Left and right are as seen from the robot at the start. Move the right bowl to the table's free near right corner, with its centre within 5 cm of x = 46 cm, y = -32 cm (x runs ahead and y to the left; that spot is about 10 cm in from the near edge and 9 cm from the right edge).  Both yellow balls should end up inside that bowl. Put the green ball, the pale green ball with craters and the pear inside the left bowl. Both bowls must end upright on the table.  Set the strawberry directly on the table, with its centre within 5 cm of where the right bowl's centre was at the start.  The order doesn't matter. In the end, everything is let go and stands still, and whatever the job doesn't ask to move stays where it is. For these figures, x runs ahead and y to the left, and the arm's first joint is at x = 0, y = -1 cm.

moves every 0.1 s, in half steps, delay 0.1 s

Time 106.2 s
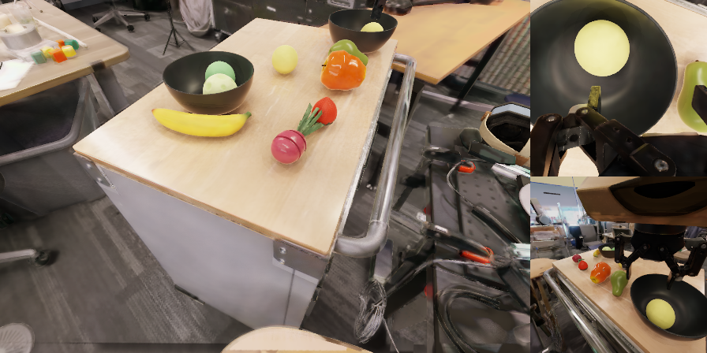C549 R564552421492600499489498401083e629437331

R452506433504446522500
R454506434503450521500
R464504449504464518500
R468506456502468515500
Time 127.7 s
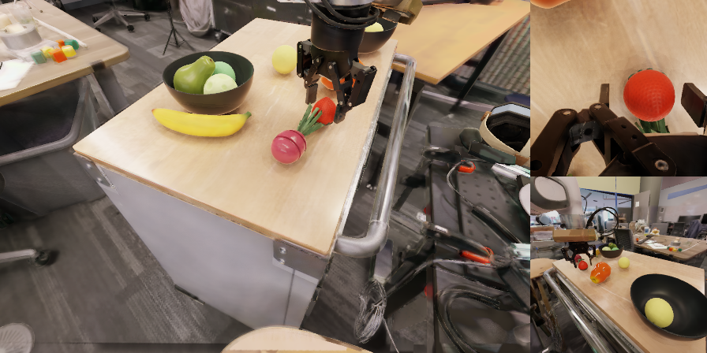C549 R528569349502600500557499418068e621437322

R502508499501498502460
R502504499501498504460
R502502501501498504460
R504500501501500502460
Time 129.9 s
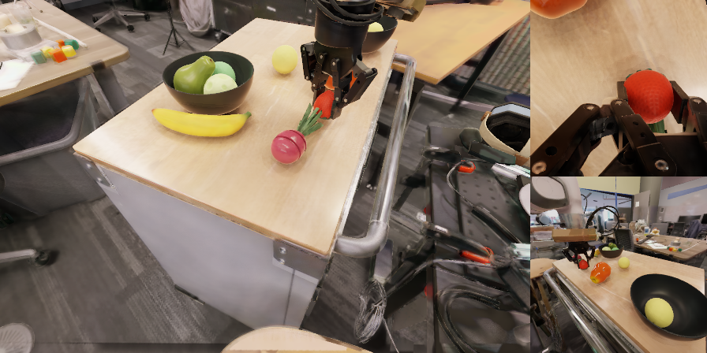C549 R529568350501600500557499418041e623436321

hold
R503478511
R508458525
R511436542
R510420556
R506418570
R501424581
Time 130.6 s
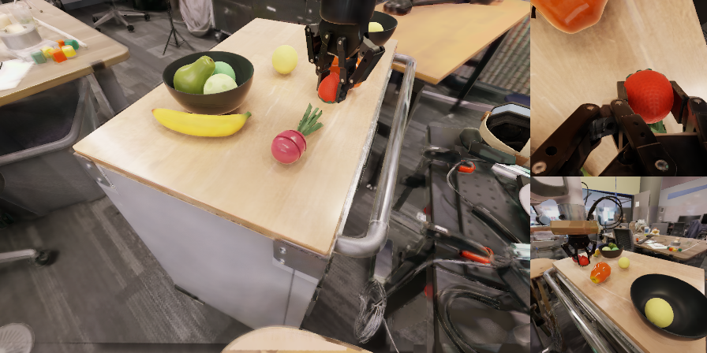C549 R531560354500600499557499418041e627435321

R494438592
R486452598
R476468603
R469480608
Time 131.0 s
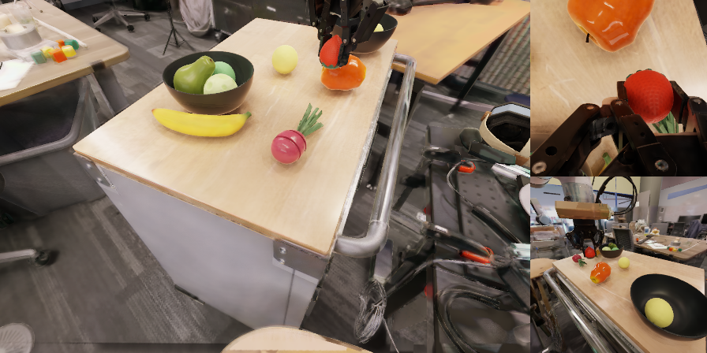C549 R531549366498600498557499418041e630435322

R460498609505500495490
R453510612503500495490
R448520610503500495490
R444524609
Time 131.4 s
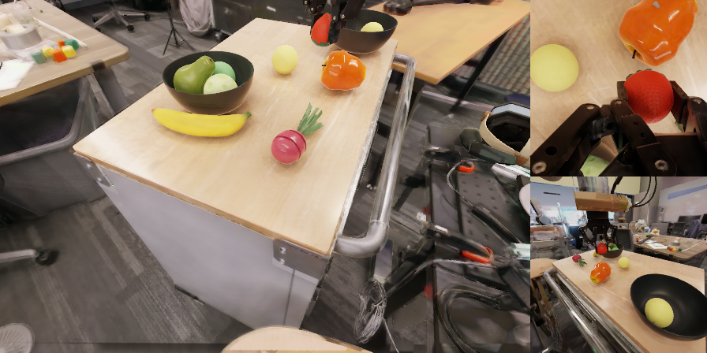C549 R528547378498600500557501418041e626436325

R442526607
R440526606
R438526606
R438526606
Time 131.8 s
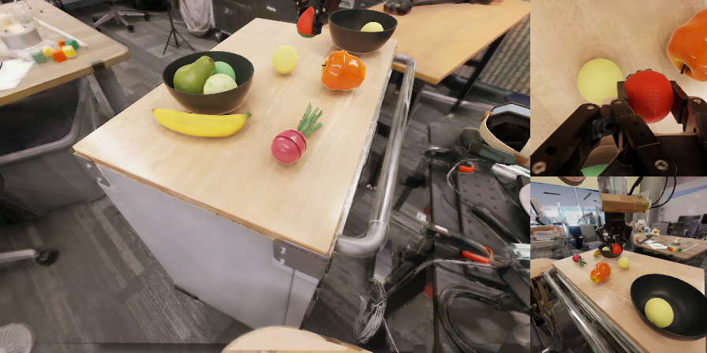C549 R523548392499600501557502418041e616439329

R438526606
R439528604
R438530606
R438532606
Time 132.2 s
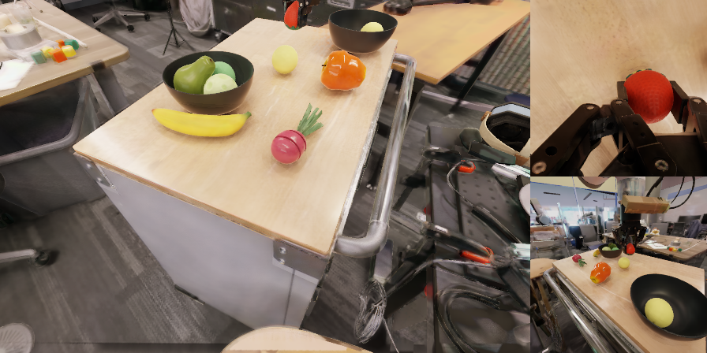C549 R517549408499600502557502418041e605444336

R438536606
R436540605
R439548602
R440556600
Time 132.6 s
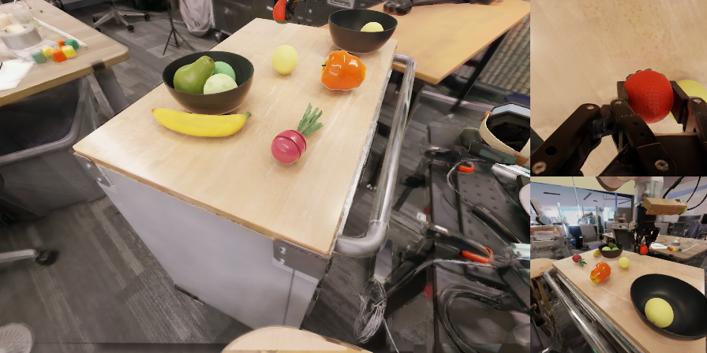C549 R512551419500600502557502418041e598450342

R451552574
R454560562
R459564551
R463564546
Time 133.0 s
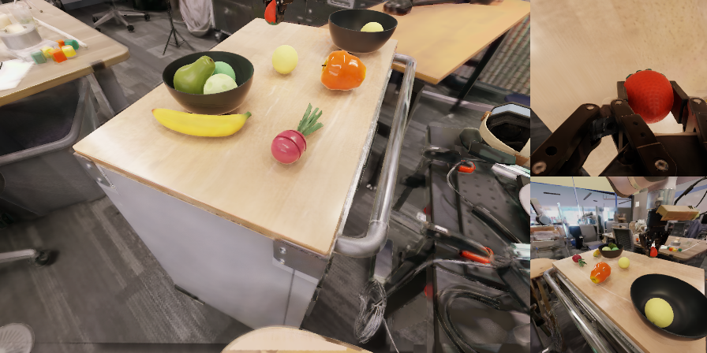C549 R507555429500600502557502418041e591458348

R469556537
R474556528
R478554519
R480552513493500502490
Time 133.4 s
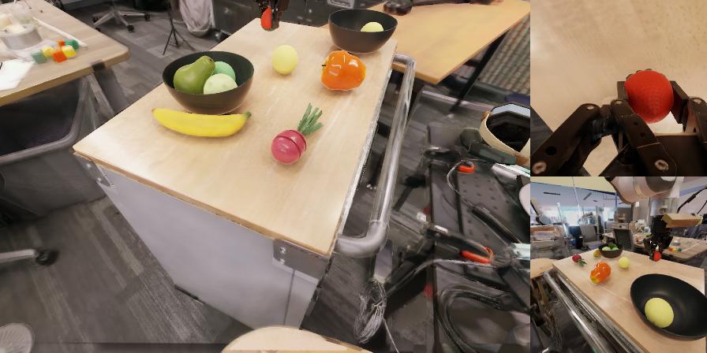C549 R505561434501600502558501418041e587463351

R480550511
R482548512
R482548512
R483548510
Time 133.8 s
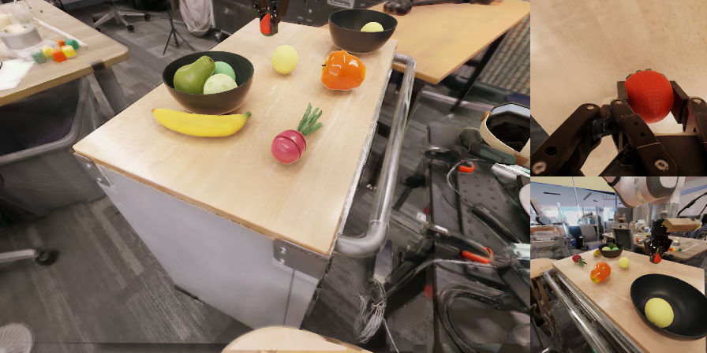C549 R505563434501600501558500418041e586465352

R483546510
R483540510
R482536512
R482532512
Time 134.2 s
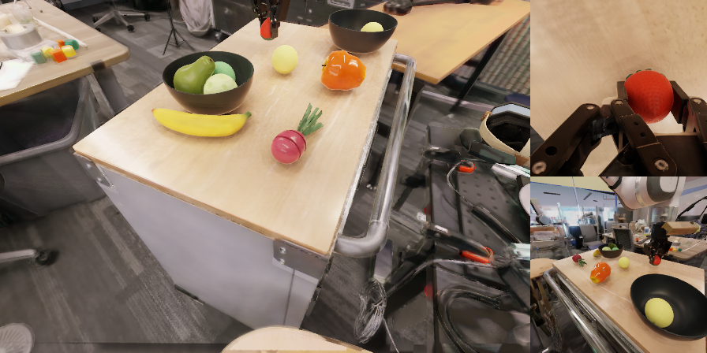C549 R505566434502600501558499418041e585467353

R482530512
R483530510
R481530509
R485528510
R489522510
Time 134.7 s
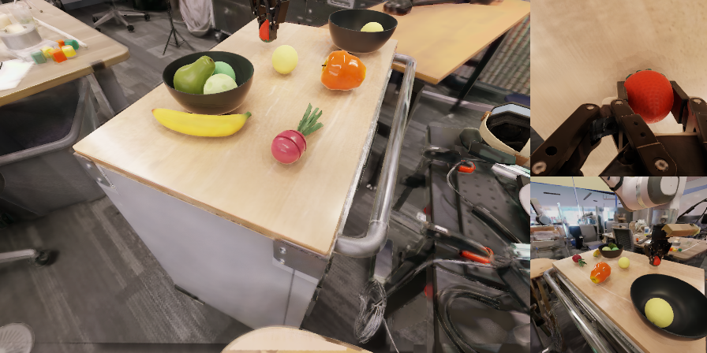C549 R504568435501600500558499418041e585468354

R492510506
R495500503
hold
hold
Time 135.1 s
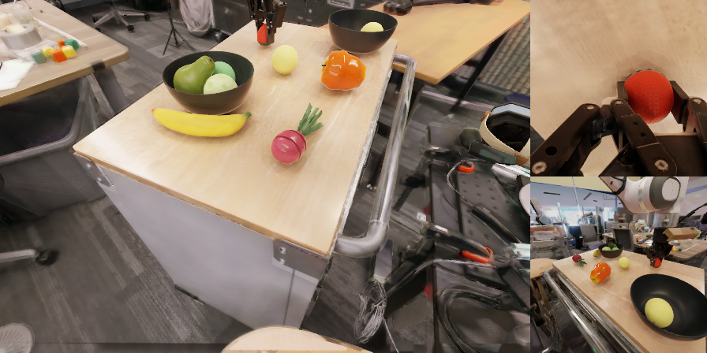C549 R502570436500600500557500418041e584470356

R503498497
R503498497
R503498497
R503498497
R503498497
R503498497
R503498497
R503498497
R503498497
R503498497
R503498497
R503498497
R503498497
R503498497501500498525
R503498497501500498525
R503498497501500498525
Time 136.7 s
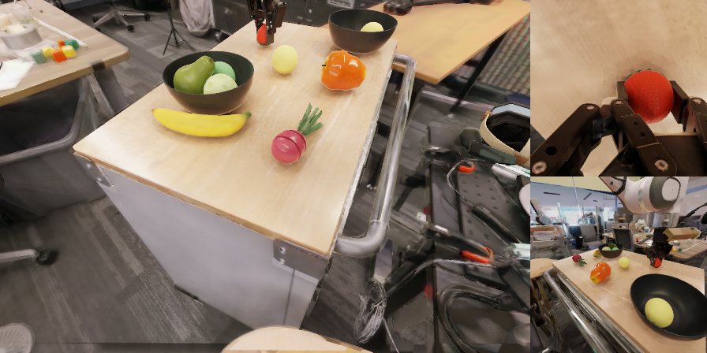C549 R502570436500600500558500418044e584470356

R505498497501500498518
R504498499501500498510
R506498500
R504498501
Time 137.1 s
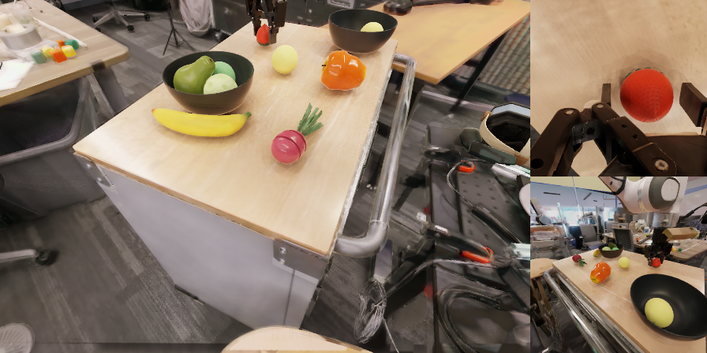C549 R502570436500600500558500418065e584470355

R504498501
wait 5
R502478499
R503454497
R504436486500504500500
R505424474
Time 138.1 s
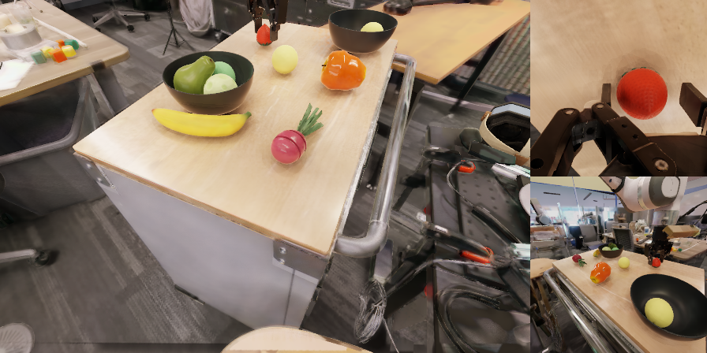C549 R503567435501600500558499419065e585468354

R508436463502522501518
R513450452502536501518
R516470440500548500516
R521482431500552500507
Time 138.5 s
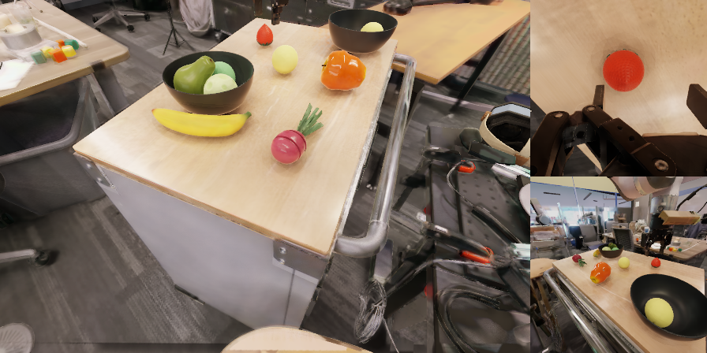C549 R503557431500600500550500414080e588462350

R522492425502554501500
R521496423504556501500
R521498423503556503500
R521498421505556503500
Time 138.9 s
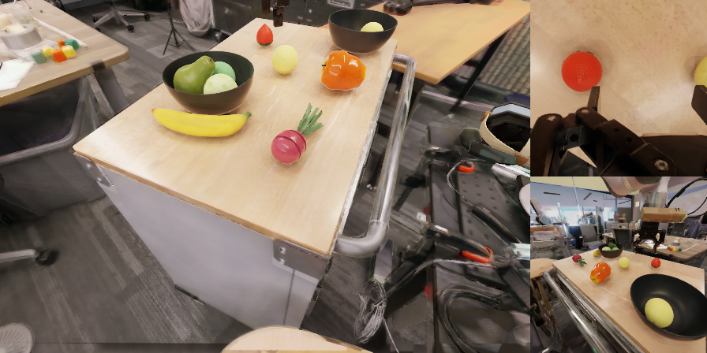C549 R507555418502600498523498403083e592455343

R521498423505550503500
R520498427505544503500
R516498442505534505500
R512500454505532505500
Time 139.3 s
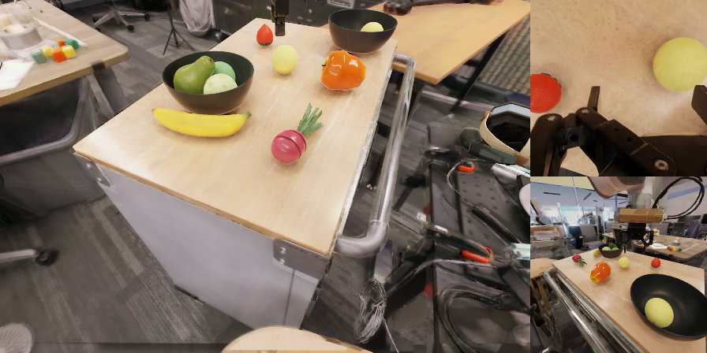C549 R510556406503600498502498400083e597449338

R509500465505530505500
R505500472505528503500
R501500480505526503500
R498498485507522504500
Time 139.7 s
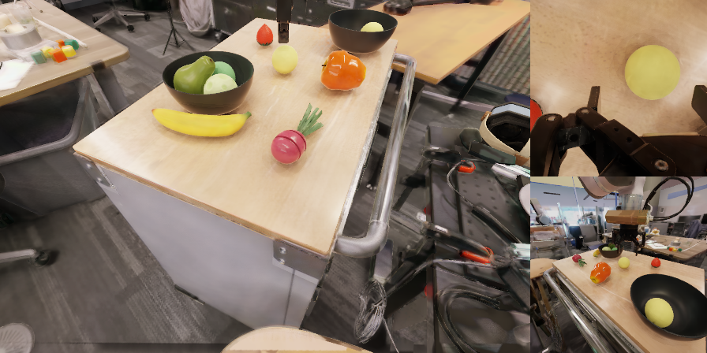C549 R512556401502600498491498400083e600447335

R494500490507520506500
R493504494507520506500
R493506494505522505500
R493506496505522503500
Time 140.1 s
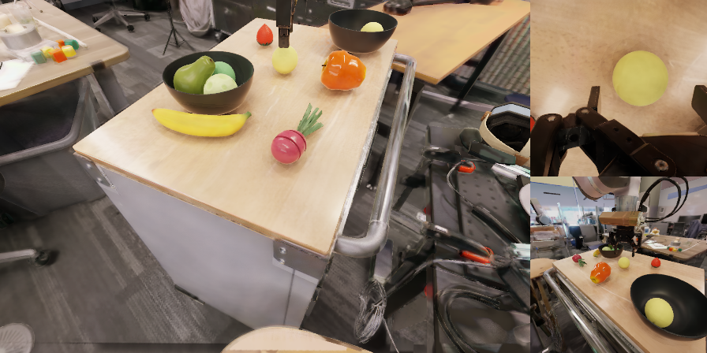C549 R514558397502600498481498402083e601445334

R490502499505516503500
R486498505505512505500
R485496508507508506500
R487494511507506506500
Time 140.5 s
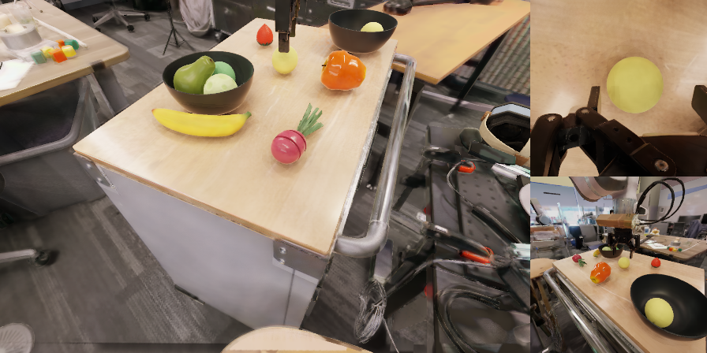C549 R514559396502600498476498403083e602445333

R487494511505504505500
R487494509505504503500
R490494508505504503500
R492496506
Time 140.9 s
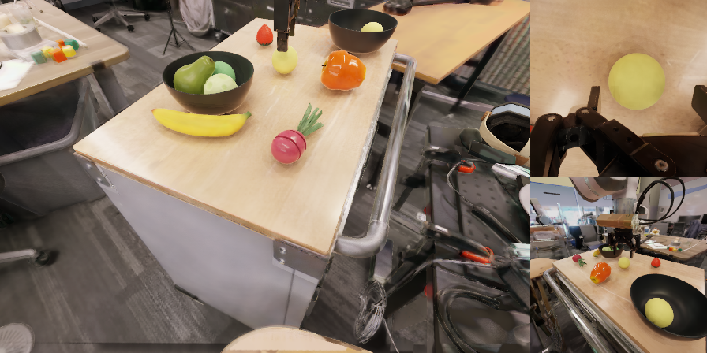C549 R513558397501600499475499403083e602445333

R495498503
hold
hold
hold
